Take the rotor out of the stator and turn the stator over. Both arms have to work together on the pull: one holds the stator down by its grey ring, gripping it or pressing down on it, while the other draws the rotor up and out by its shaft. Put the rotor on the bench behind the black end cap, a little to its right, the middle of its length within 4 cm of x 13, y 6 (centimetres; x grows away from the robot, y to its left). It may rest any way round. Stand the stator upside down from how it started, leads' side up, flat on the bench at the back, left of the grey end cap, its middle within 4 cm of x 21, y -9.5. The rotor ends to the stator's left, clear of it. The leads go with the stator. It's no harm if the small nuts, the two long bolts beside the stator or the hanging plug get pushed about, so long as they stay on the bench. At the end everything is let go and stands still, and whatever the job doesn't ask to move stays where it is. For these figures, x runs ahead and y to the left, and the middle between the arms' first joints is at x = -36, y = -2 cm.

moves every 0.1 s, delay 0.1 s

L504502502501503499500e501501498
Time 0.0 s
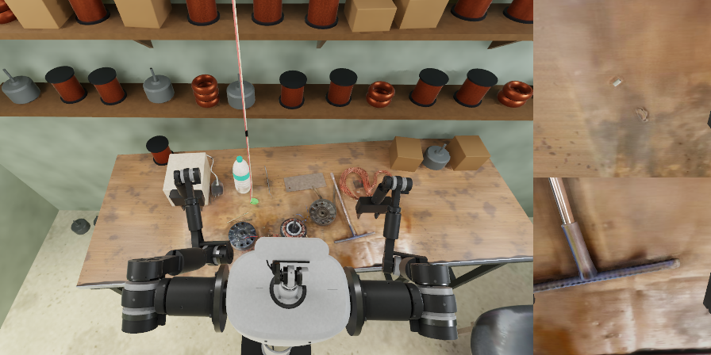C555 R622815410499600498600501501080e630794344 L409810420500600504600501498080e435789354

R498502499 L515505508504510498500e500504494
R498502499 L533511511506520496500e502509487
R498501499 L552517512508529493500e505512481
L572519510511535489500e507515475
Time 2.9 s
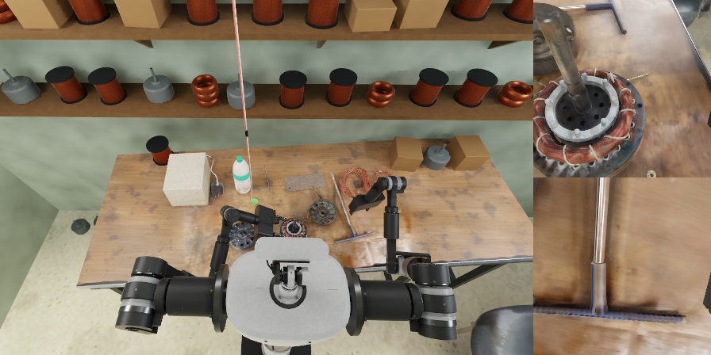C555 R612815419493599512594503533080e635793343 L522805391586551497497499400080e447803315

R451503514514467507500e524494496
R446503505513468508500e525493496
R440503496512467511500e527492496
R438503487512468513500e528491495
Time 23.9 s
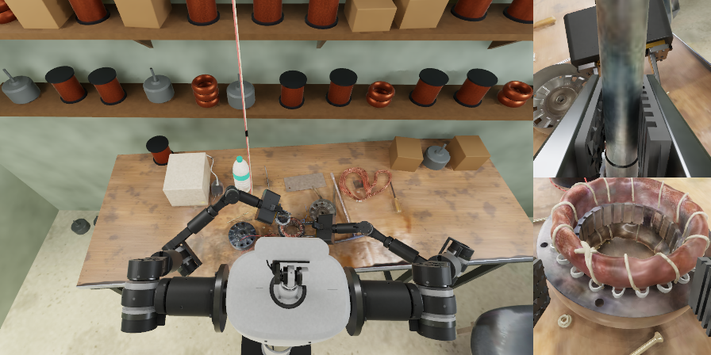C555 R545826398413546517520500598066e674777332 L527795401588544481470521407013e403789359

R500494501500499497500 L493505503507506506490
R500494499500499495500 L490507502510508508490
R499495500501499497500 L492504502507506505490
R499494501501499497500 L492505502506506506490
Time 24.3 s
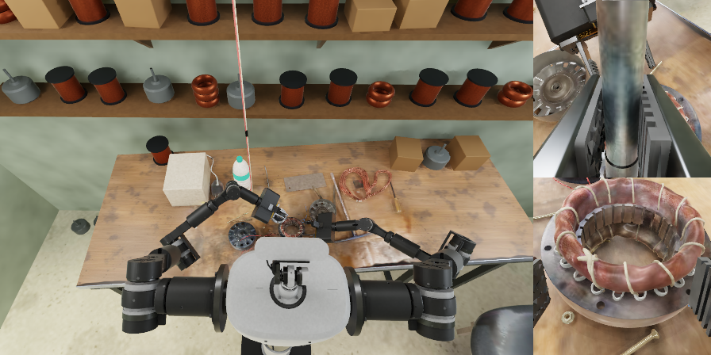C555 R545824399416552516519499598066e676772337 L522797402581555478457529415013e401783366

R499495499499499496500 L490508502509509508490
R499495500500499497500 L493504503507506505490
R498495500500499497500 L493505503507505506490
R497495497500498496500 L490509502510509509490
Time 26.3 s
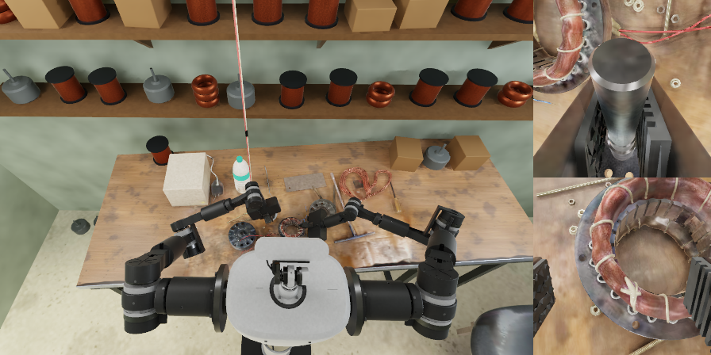C555 R539821393437577508511499599061e666759359 L504815407524597498404523482013e412774376

R493499496500498495495e488491514 L496513497509509508490
R493498496500498496495e488490515 L495512499509509508490
R493498497500498495500 L493513501505506505490e508514487
R494499497500499495500 L494512502e510522479
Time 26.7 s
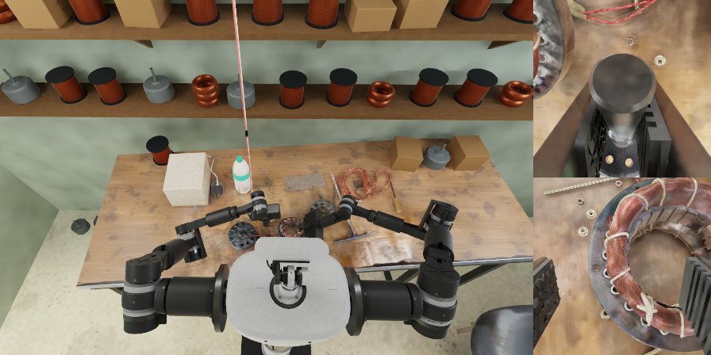C555 R536820391442581506509499600057e661756364 L501819407513599510401513498013e416778373

R493499497500499495500 L497515497
R493499496500498495500 L496514499
R492499496500498495500 L494514500e507517481
R493499496499499495500 L494514500e511519478
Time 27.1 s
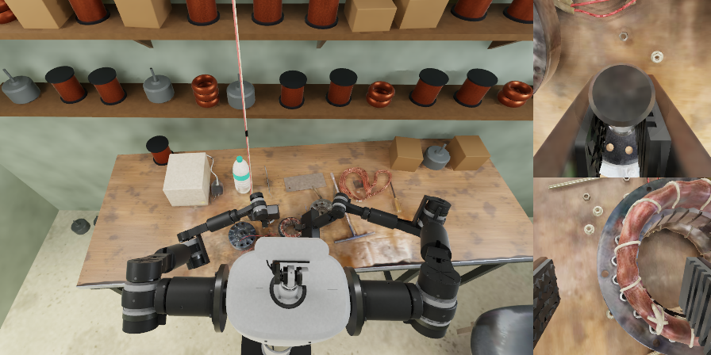C555 R534821389449586504507499600057e656755369 L500823409514598511401514501013e418783367

R493499497499499496500 L499515496
R494499498500499496500 L498513499
R496499498500499497500 L498510499e508510487
R500500500500500500500 L500500500
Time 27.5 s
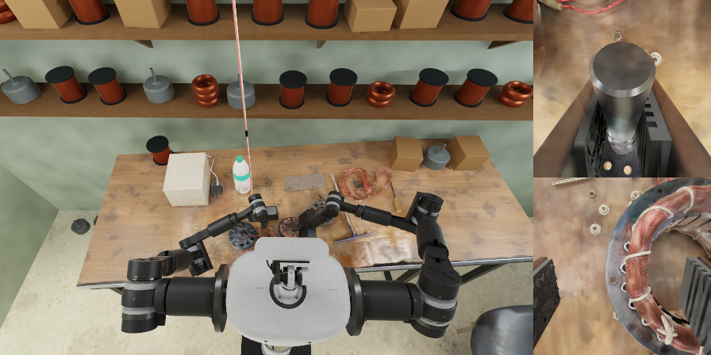C555 R532821388454589503505500600057e650754372 L499826409515598511401515500013e420788362

R500500500500500500500 L500500500500500500490
hold
hold
hold
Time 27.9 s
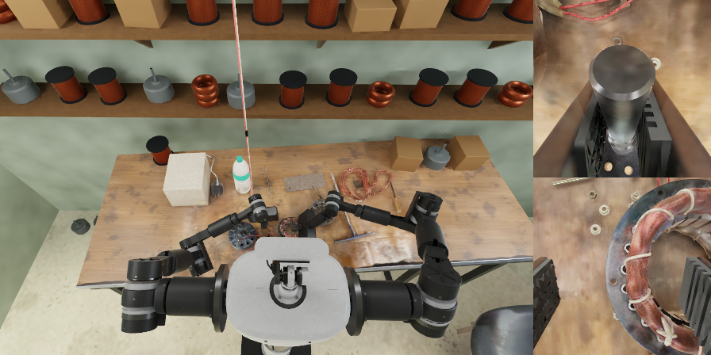C555 R532821388455589503505499600057e650753373 L500826408515598510401515499013e420788361

Le503503496
L499504496
L500507493e503508490
L499509491
L499509490
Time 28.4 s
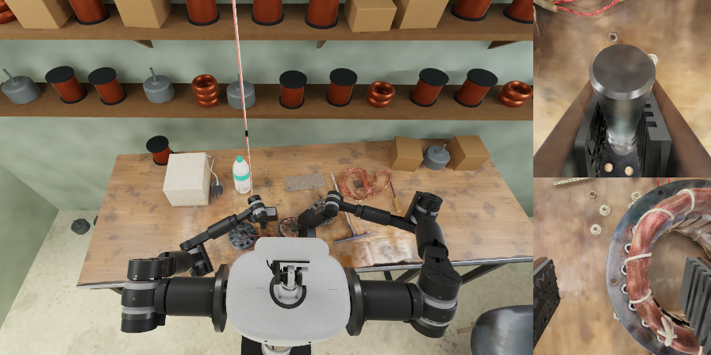C555 R532821388455589503505499600057e650753373 L499827408515598512401515500013e420789360

L499506494
L499506496e510509486
L499508496e511510484
L500508494
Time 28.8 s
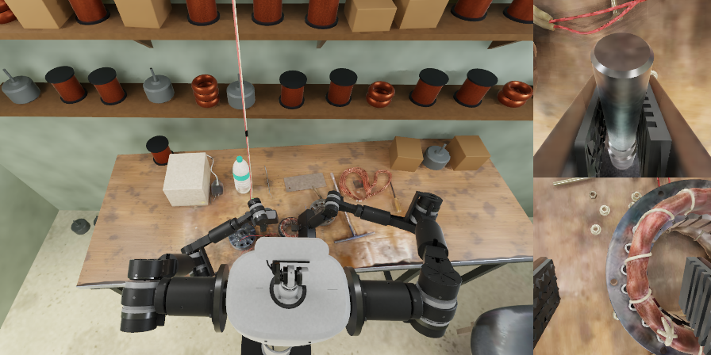C555 R532821388455589503505500600057e650753373 L499829406515598512401515501013e421792355

L499508496
L499508499500499501490
L499508499e507505492
L499506499e508505491
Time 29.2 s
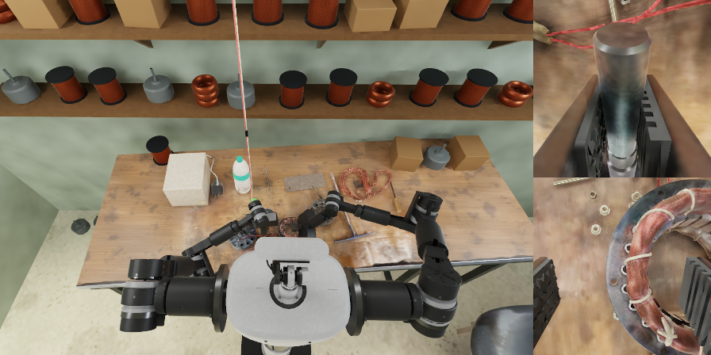C555 R532821388455589503505500600057e650753373 L499832404516598511401516501013e422794353

L500505498
L499505499
L499505500
L499505500
